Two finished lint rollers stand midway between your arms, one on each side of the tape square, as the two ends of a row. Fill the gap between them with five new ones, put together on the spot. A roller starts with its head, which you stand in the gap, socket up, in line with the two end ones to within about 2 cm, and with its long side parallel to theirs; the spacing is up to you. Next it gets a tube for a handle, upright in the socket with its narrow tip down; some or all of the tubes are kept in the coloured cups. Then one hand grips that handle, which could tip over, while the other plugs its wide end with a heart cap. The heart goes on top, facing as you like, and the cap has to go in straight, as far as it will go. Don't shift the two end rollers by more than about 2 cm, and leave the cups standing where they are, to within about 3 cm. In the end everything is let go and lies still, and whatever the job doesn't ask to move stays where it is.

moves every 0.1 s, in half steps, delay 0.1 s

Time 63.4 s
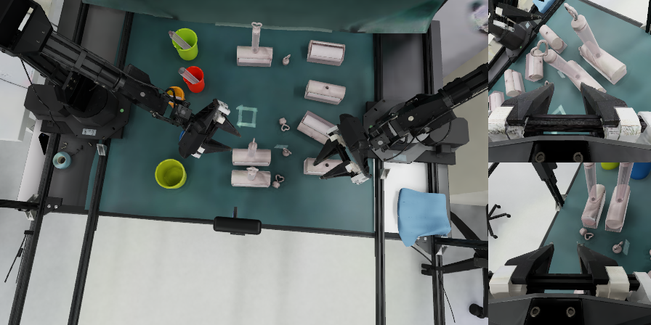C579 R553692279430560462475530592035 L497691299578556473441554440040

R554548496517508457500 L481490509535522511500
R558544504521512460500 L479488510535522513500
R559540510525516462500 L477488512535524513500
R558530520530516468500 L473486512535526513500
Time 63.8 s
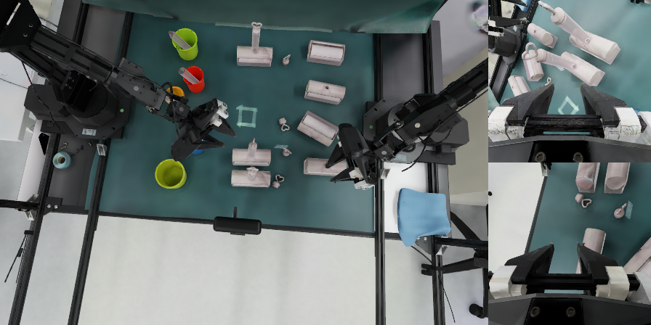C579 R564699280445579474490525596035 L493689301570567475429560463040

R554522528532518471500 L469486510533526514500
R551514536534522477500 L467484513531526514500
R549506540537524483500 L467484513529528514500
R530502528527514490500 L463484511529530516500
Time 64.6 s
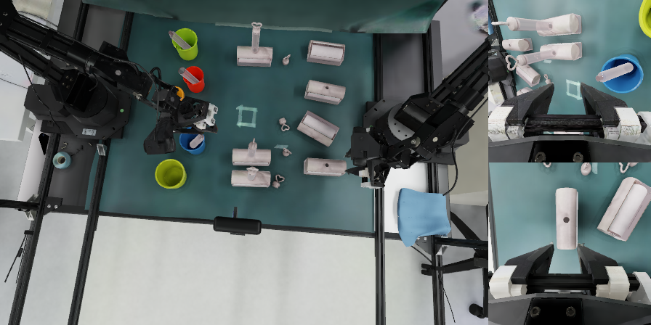C579 R575702287457590502510502599035 L481683305549585481416552517040

L498512500523532516500
L500522500524532520500
L500524498522534520500
L500522498520534521500
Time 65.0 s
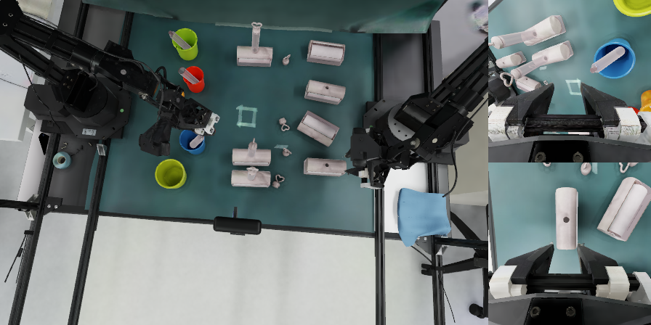C579 R575702287458591503510501600035 L480684305538591484419541543040

L500522498520536521500
L498522500518536523500
L498522500518536523500
L496520500516536523500
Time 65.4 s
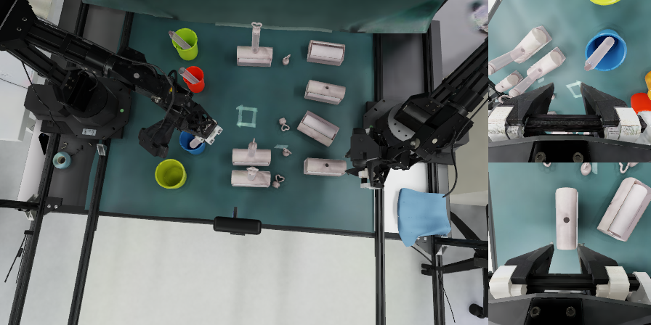C579 R575702287458590503510501600035 L480686304525596487429527565040

L496520502516536523500
L496518502514536523500
L496518502512538523500
L494516502510538523500
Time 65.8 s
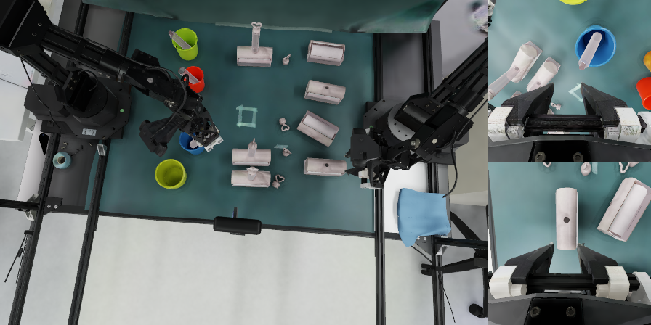C579 R575702287458590503510501600035 L480688304512599491446514583040

L492516503510538525500
L492516503508538525500
L492514505506538526500
L492512503504538526500
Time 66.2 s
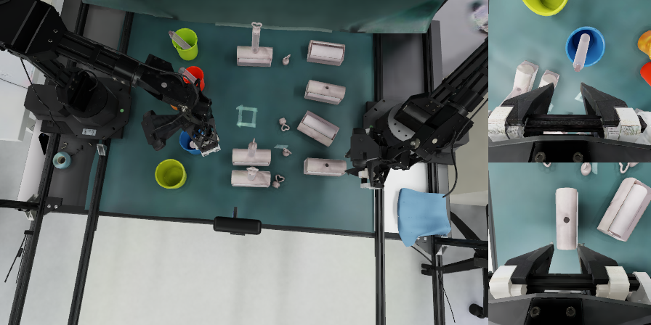C579 R575702287458590503510501600035 L479689304498600495468504595040

L492512505504538526500
L492510505502536526500
L490508507502536526500
L490508507500538528500
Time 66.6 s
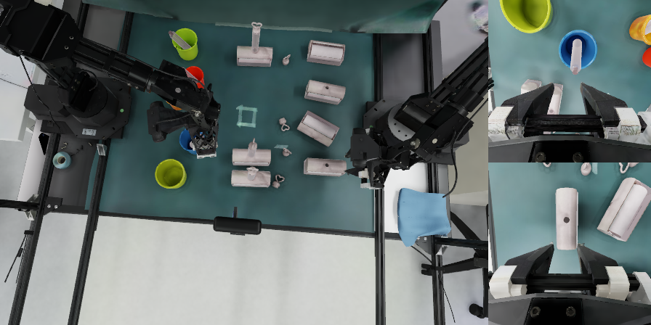C579 R575702287458590503510501600035 L478690303485599499492500600040

L490508507500538528500
L492506507500522520500
L494506506501508512500
L496506506501500508500
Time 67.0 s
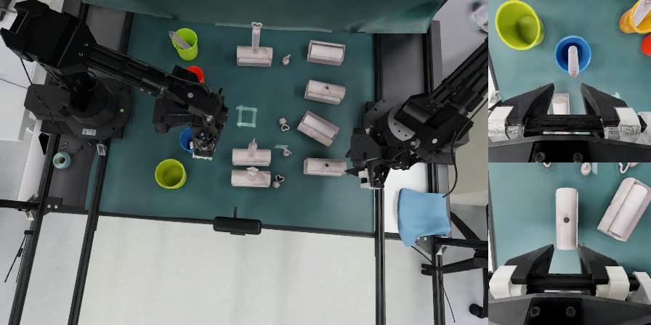C579 R575702287458590503510501600035 L477690303476597501509501600040

L494506506500500506500
L496504506
L496504506
L496504506
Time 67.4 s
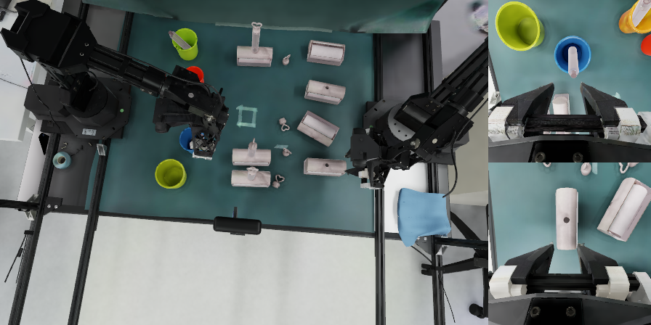C579 R575702287458590503510501600035 L477691304475597501509501600040

L498504504
hold
hold
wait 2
R502522504502500500530 L495520508
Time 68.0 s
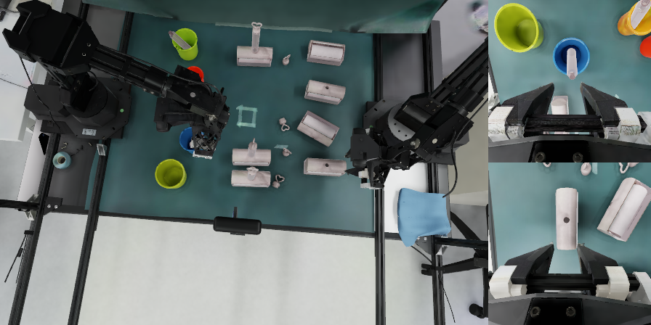C579 R575702287458590503510501600035 L477691304474596501509501600040

R505542510502500500530 L491534513
R509550511502498500518 L489540515502500498500
R503544510 L487540511
R497540510 L486536507
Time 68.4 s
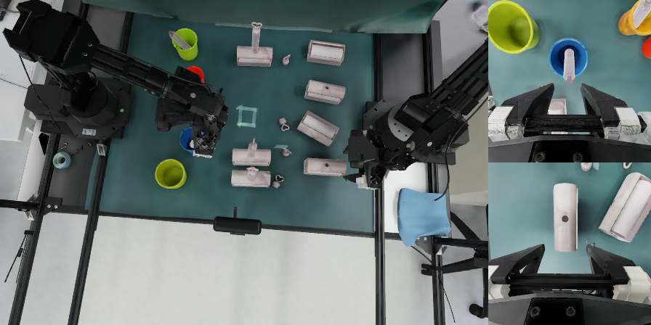C579 R575708288457590503509501600065 L476697306475597502509501600040

R495534510 L488530505
R495530510 L488526503
R495526510 L490524503
R497522510 L490522503
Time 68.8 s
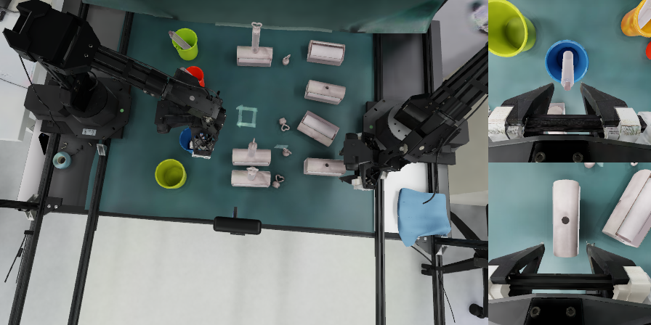C579 R574713287457590502508501600065 L475700306476597501509501600040

R499518508 L492516503
R498516502 L492512503
R500516500 L492510503
R500512502 L492508503
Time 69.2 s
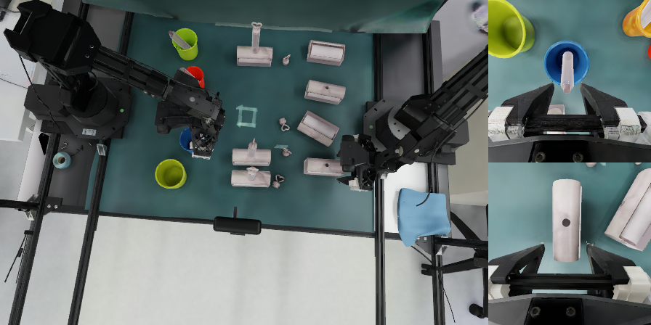C579 R573715287457590503509501600065 L475702306476597501509501600040

R500506502 L492506503
R500504504 L494506500
R502502504 L494506502
R502502504 L496504500
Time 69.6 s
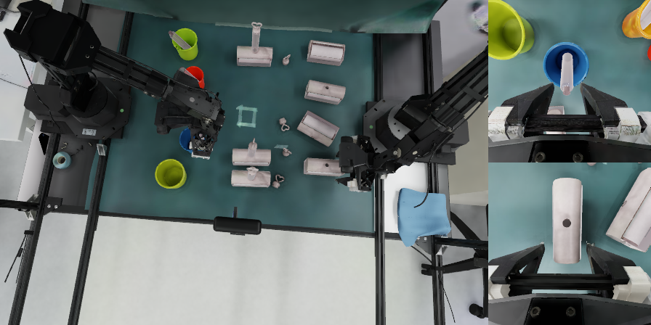C579 R573716287457590503508500600065 L474702306475597502509500600040

R502502504
R502502506
R502502504
R500500504
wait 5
R500500502500500500460 L500500500500498500460
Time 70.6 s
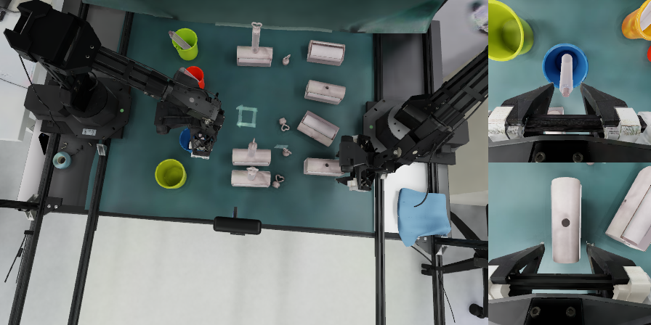C579 R573716287457590503509501600065 L474703307475597502509500600040

R500500502500500500460 L500498500500500500460
R500500500500500500460 L500500500500500500475
R500502500500500500460 L500498500500500500482
R500500498500500500460 L500500500500500500482
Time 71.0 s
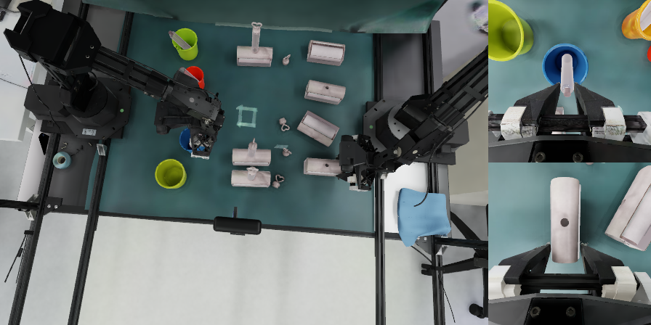C579 R573716287457590503509501600045 L474703307475597502509500600020

R500500498500500500460 L500500502500500500482
R492456505 L516454499
R487414509502500496490 L532410498
R456394527500502494490 L538380497498498498490
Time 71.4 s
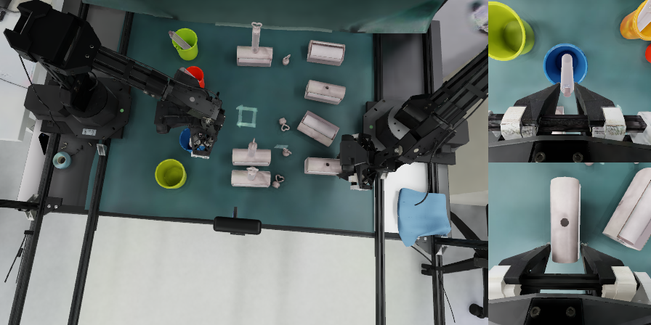C579 R572710289458591504507499600045 L476697306473596502510500600020

R433400543495504492490 L536374501498494496490
R430418551494506496490 L522410504499486490490
R440430549492504501490 L513442507499480486490
R447436540492500503490 L506460506499478484490
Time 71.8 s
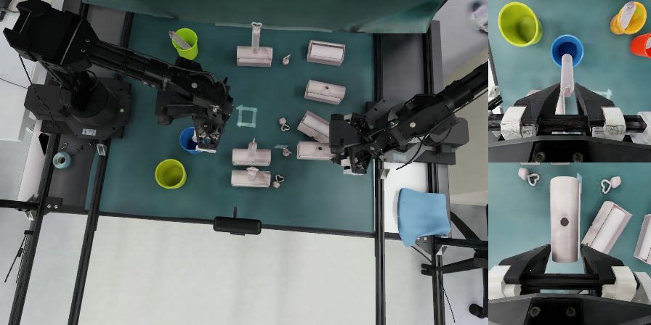C579 R563697298463593504507498600045 L479683306475597501503500600020

R460452527494500502490 L504468504499484486490
R448468522494500504490 L500476506499480486490
R431478519494496506490 L497480508497474484490
R422482524495498508490 L497482508497474484490
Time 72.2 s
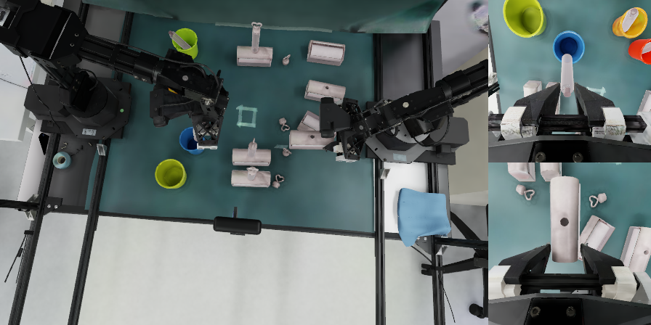C579 R555693304463593502505500600045 L479680307482598499491500600019

R420496524497502508490 L495482508497474484490
R417508520497502508490 L495484508497474484490
R413514519499500508490 L495484508497474484490
R433506513499500508490 L498486506497480486490
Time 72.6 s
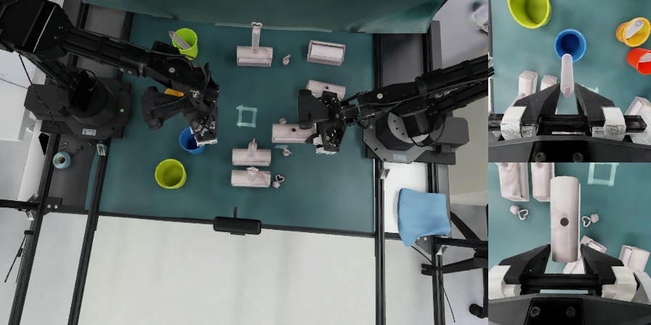C579 R543695309462592502505500600045 L478678308490599496476502597019

R435512515499500508490 L496486506495480486490
R429520517499500508490 L496486506495476486490
R419526522499502508490 L497484510495474486490
R437514517497502508490 L496488506495480488490
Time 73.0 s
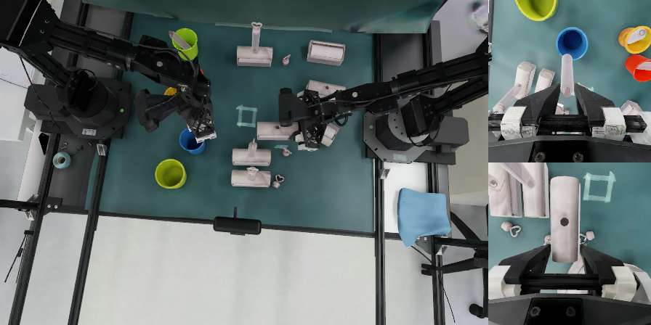C579 R533701313461592502504499600045 L477677309497600494463505593019

R438516507497502508490 L496488506495480488490
R432526501498502506490 L496488506495476486490
R424534500498500506490 L496488506493474486490
R440522501498500506490 L498488506495482488490
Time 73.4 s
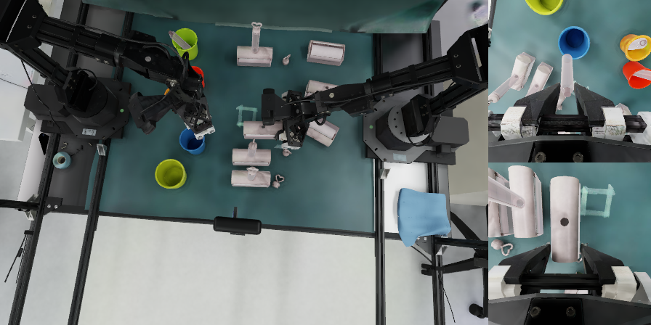C579 R524708314461592502504500600045 L475676310504600492452509587019

R462502501498502506490 L497488508493474486490
R476488498499502508490 L493488511491466485490
R482482495499500508490 L491488513487460481490
R482482497499502508490 L491488513487458481490
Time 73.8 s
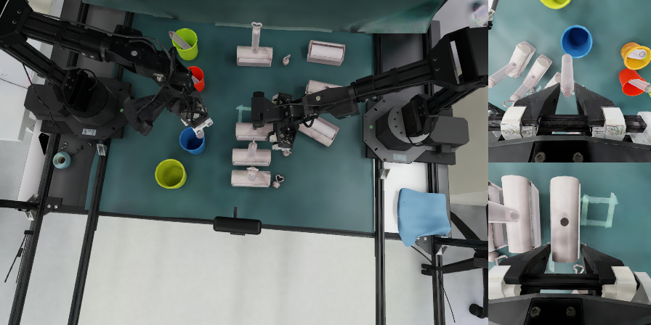C579 R521711314461592502505500600045 L473675312513598489438517577019

R486482497498502506490 L491488511485458481490
R486482497498502506490 L491488511485458481490
R488486497 L493486511482460479490
R492488499 L495486512482460479490
